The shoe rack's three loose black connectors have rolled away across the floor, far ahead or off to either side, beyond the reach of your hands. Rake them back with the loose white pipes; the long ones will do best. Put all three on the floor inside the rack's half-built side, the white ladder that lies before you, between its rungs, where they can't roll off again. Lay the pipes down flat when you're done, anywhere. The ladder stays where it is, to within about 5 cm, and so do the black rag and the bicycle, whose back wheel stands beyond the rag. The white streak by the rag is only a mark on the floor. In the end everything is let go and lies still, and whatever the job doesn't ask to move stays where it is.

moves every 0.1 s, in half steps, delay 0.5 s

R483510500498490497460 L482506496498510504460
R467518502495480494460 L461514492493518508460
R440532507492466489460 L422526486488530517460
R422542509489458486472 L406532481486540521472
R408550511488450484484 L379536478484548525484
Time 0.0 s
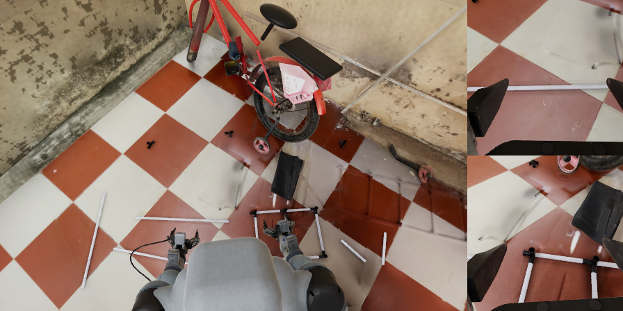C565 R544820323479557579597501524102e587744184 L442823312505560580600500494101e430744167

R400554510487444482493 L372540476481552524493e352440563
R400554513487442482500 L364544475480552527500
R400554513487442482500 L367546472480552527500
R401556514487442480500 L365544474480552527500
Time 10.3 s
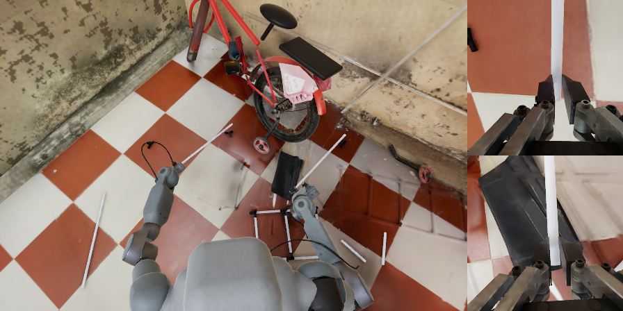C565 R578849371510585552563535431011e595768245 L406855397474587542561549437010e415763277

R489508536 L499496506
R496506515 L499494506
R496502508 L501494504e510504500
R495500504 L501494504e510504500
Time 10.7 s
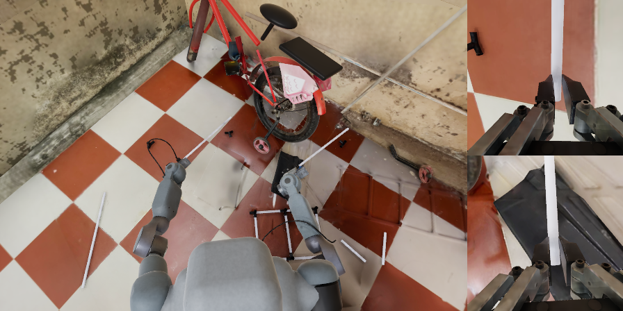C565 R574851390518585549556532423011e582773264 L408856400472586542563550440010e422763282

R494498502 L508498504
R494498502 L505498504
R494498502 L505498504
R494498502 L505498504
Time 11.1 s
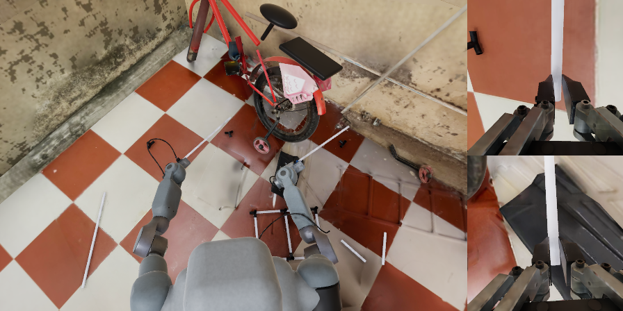C565 R574852396520586547554531421011e578773272 L407855400470586542562551440010e422763282

R494498502 L505498504
R494498502 L505498504
R494498502 L502498503
R497498502
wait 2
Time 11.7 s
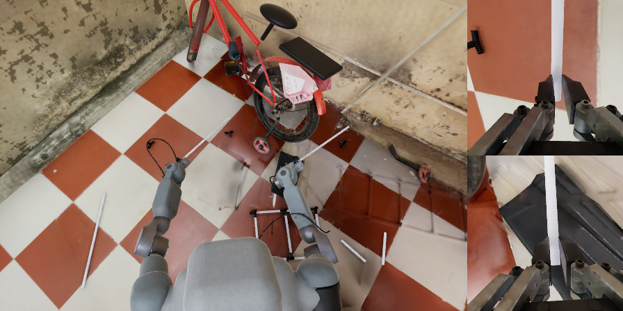C565 R574852396520586547554531421011e578773272 L408856400471586542563550441011e423764282

hold
hold
hold
hold
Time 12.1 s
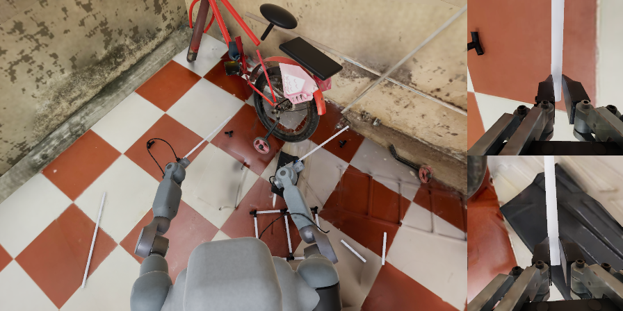C565 R573852396520586548554531422011e578773273 L408856400472586543563550441011e424763283

R499514498495500504490 L500512500495500504490
R499528498493500508490 L500524500492500506490
R502536499493502510490 L502534499490500507490
R505538496491504512490 L496538495490502510490
R508524497495510506490 L496526498493508508490
R513510498497516502490 L498514501495516504490
R512506496498522501490 L494504509497522502490
R514504499498528501490e492496516 L490500513500524503490
R513504500498528501490e491494522 L492500513500526503490
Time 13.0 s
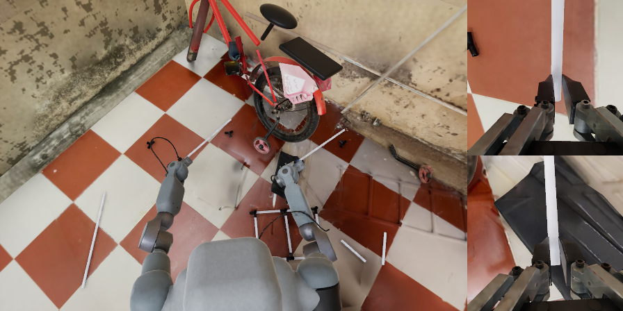C565 R572857396515589544552531421011e577772275 L409860401469587539561550438011e427762286

R514502505499528498490 L499502508498528501490
R514504499500528500490 L504500509498528501490
R512504496498526501490 L500500507500528503490
R518504494498528501490 L506500508500530503490
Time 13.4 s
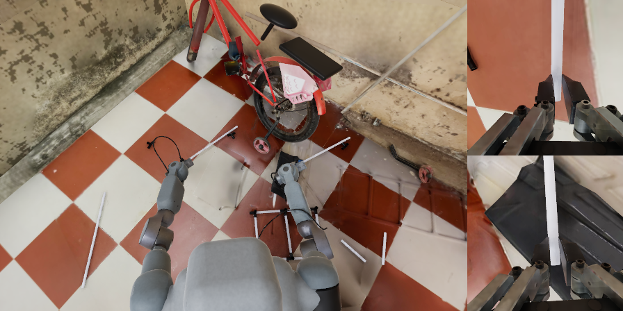C565 R575859396519590540538531413011e573772278 L409862403473587542550550429011e426760289

R514502499498530501490 L506500505500528503490
R513504498498530501490e494486529 L505500504500528503490
R513504498500528500490e497484530 L506500501498528501490
R519504498499528498490 L504500499498526501490
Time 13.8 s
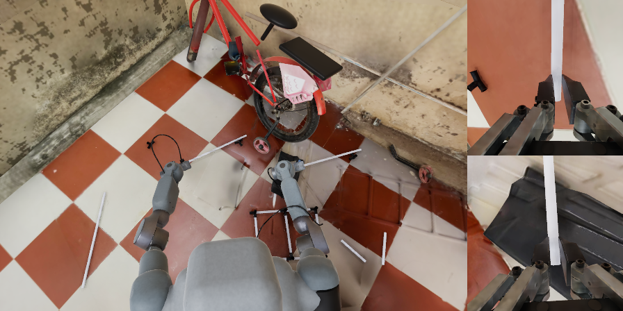C565 R578859397527590535520531407011e570771283 L411862406482587546534550420010e422759288

R514506499497530500490 L502500499500526503490
R507504482498524501490 L500504493498526504490
R507504462498520501490 L497504492498526504490
R503506440498514501490e520520457 L498502491500526503490
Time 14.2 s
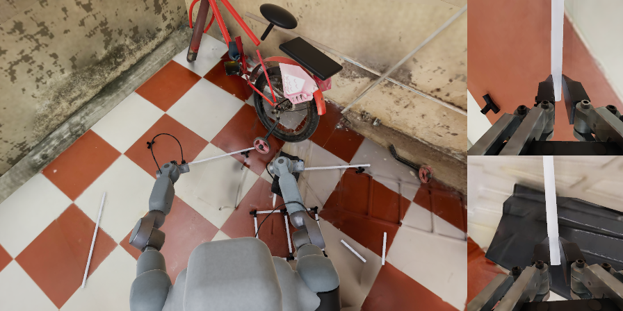C565 R581859397533590530500531405011e567769288 L414862407492587549516550415010e419757288

R497502432500510500490e525524444 L496502488500526503490
R494500429500510500490 L495502484500524503490
R488500431500510500490 L498502481500522503490
R488498434500510500490 L498502484500518503490
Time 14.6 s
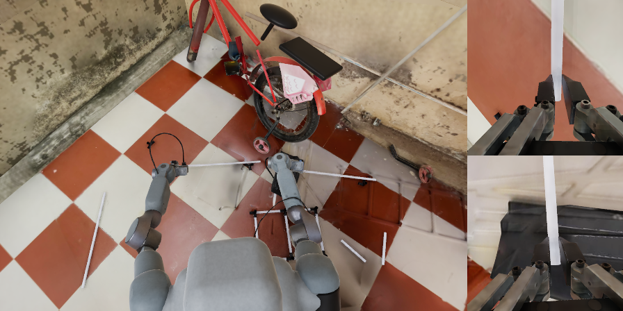C565 R583859394538590522483531406011e565768289 L416862407501587550499550413010e415756288

R488500434500512500490 L499504486498512501490
R490500450501510502490 L497504492498506501490
R491500464e484514462 L495504496
R496500481e483510478 L496502498
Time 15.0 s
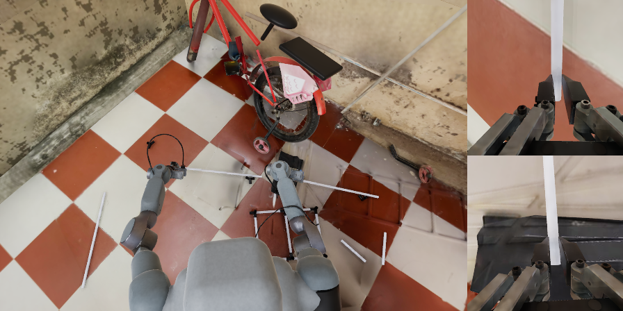C565 R581859380539590519475530408011e568773279 L417862405509587549483550415010e412755287

R494504489 L498502497
L498502497
L498502497
L496504498
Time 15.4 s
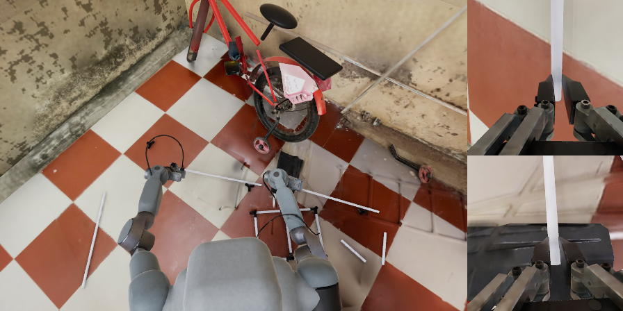C565 R580859370540590517470531410011e569776271 L417862403512587548478550416010e411754286

L496504498
L496504498
hold
hold
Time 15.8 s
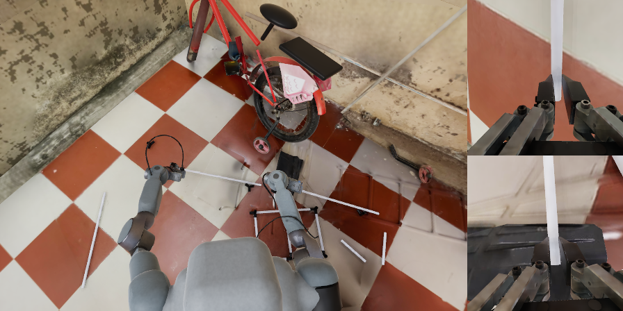C565 R579859369540590517469530410011e567776269 L417862403512587548478550416010e411754286

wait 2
R513500498496494498490 L502490506499498496490
R528500494489488496490 L505476516499496488490
R551500492482478493490 L494464522499488486490
R563500490480472493490 L479460518499480486490
R570500490478470491490 L450474490498472491490
R569500488477470492490 L426486468500464497490
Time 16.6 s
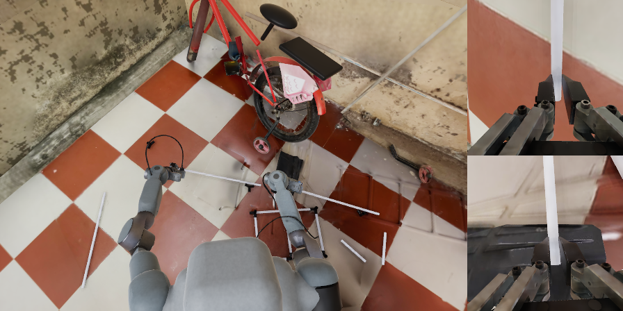C565 R579859369539591516470529409011e569776269 L417862403512587548479549415010e410754287

R567502490478470491490 L406500441500456500490
R566504491480472493490 L398500431502452499490
R547524492484480495490 L393496430502450499490
R535540496491486494490 L390494430502450499490
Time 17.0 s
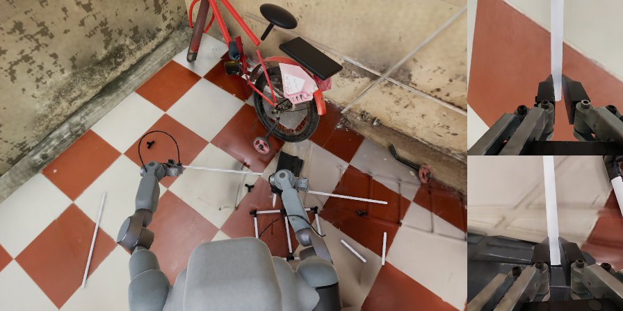C565 R590860366540591511489516402011e576774270 L413855406513586549495550413010e408754284

R518550494495492496490 L394494435502450499490
R509550496 L391496434500450500490
R503540500 L396496438500452500490
R504530499 L396496438502454499490
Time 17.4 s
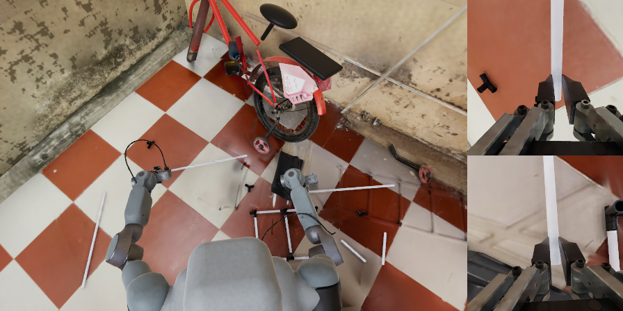C565 R601861364542590506507503400011e582771272 L393856394498587550521549416010e401757272

R504514499 L400496440503456500490
R504504502 L399496438501456502490
R502500503 L406498441500456500490
L401498442500456500490
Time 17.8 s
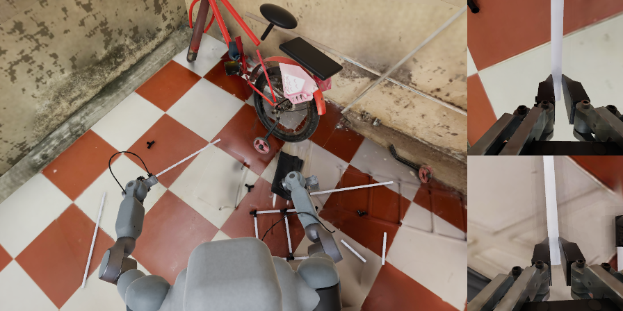C565 R603871363543590505512500401011e581771275 L368856379478587545553549431010e396759261

L408500444500460500490
L418500447500462500490e514508509
L433502458499468498490e518508517
L450506467499474498490
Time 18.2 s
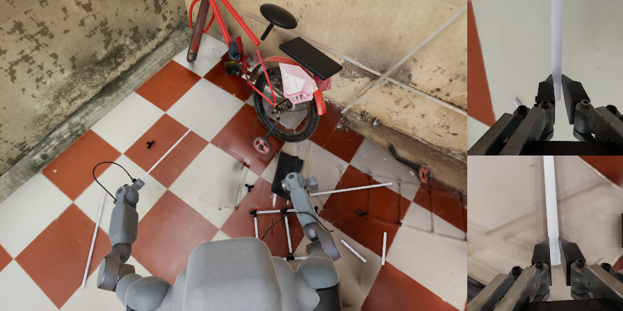C565 R604873363543590505512500401011e580771276 L348855367465586536572550451010e396760256

L463518478494482502490
L476532485490488503490
L492534493488496501490
L498530497488504501490
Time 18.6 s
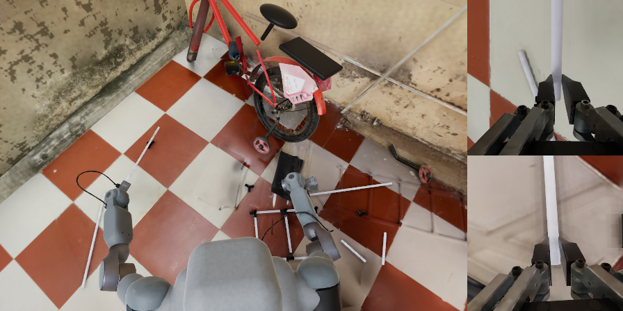C565 R604873363543590505512500401011e580771276 L333855357456586526580551469010e397761257

L497518502493512500490
L498508507497518500490
L488500511498524501490e493500490
L482498513498530501490e490496493
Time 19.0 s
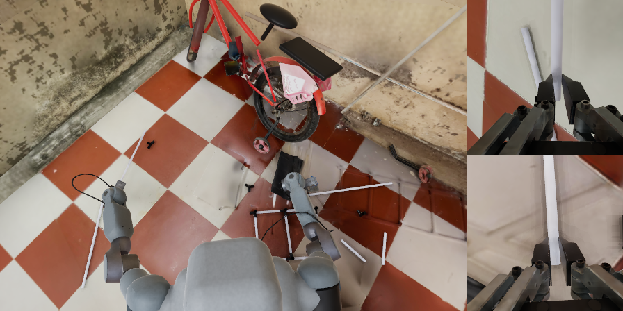C565 R604873363544590505512500401011e580771276 L326860353453587516583550475010e399760265

L493502510500528497490
L493500508500528500490
L498500507498530501490
Re510496503 L503500510498530501490
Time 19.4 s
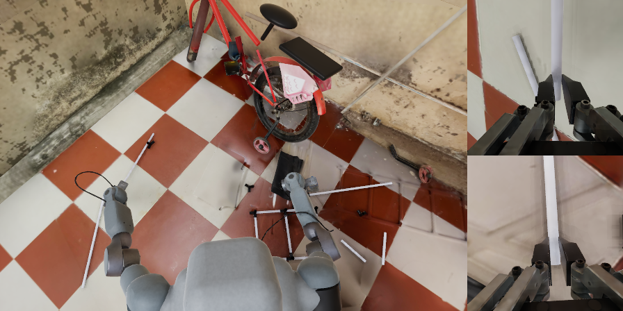C565 R604873363544590505512500401011e580771276 L325862356454586520578550462010e399758268

Re511494504 L500498510498528501490
L503500508500528500490
L505500504500528500490
L504500499498528501490
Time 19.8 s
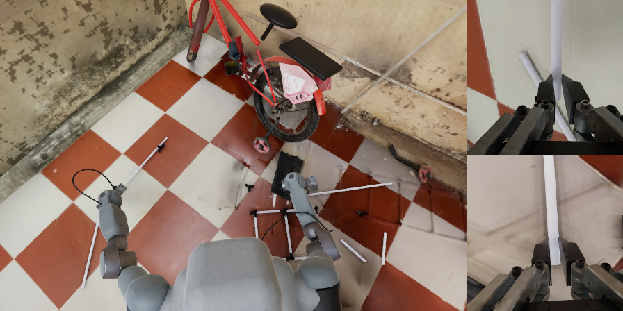C565 R604873363544590505512500401011e580771276 L326863359461587530568549446010e396757266

L509500498498528501490
L510498500500526503490
L510498497500526503490
L513498498500528500490
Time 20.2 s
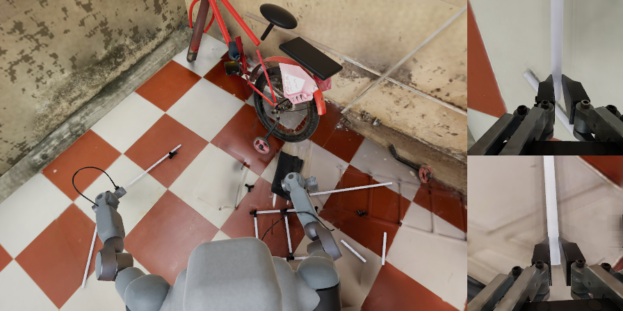C565 R604873363544590505512500401011e581770276 L327863362467587537556550434010e394756264

L512498493500528500490
L509500488498526501490
L515502466498516501490
L517498450501508502490
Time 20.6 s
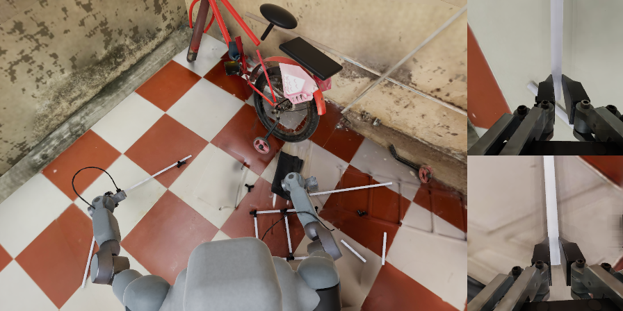C565 R604873363544590505512500401011e581770276 L330863362475587543539550423010e391754261

L516500451
L515498466
L509494488
L500494497
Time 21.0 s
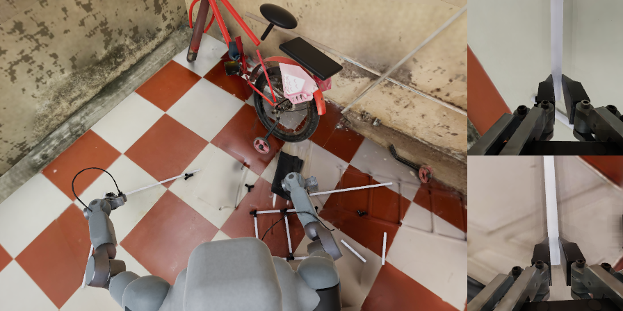C565 R604873363544590505512500401011e581770276 L333862360483587547526550417010e388753256

L497494502
L496494501
L496494501
L496496501
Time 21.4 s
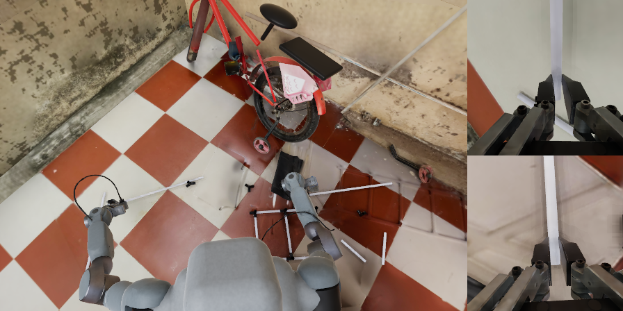C565 R604873363544590505512500401011e581770276 L336863352484587547524549416010e386754247

L496496501
L496496501
L496496501
L496496501
L496496501
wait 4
L505500496496494495490
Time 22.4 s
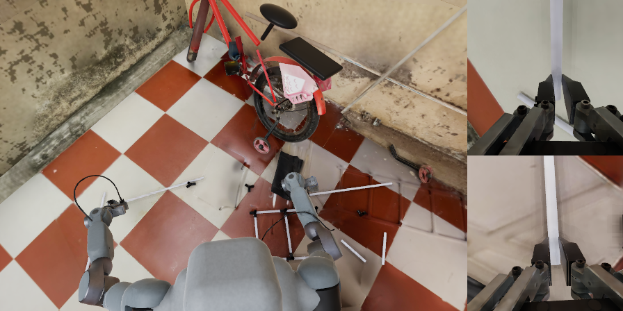C565 R604873363544590505512500401011e581770276 L336863352483587547524550417010e386753246

L508502494494488492490
L514500495492478489490
L522504493488468484490
L526502495490466483490
L525500496490466483490
L521508494491470484490
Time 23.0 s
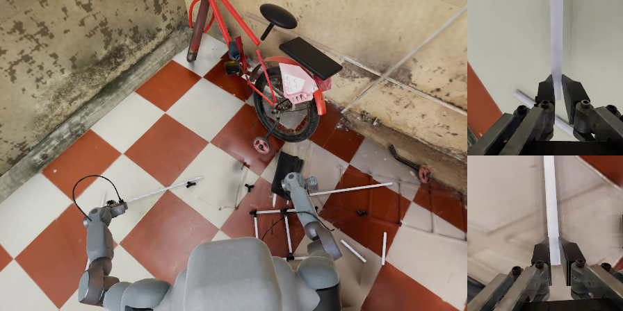C565 R604873363544590505512500401011e581770276 L336863351483588544529547417010e386754247

L518514497492474486490
L510536493494484492490
L506550498498494497490
L506548495
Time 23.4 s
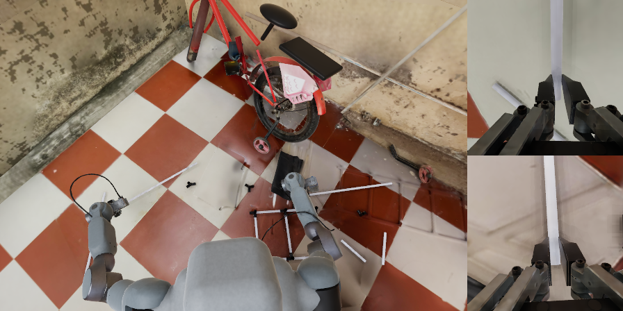C565 R604873363544590505512500401011e581770276 L339864347485594531554534423010e388755250

L505538494
L500520497
L503510498
L503504500
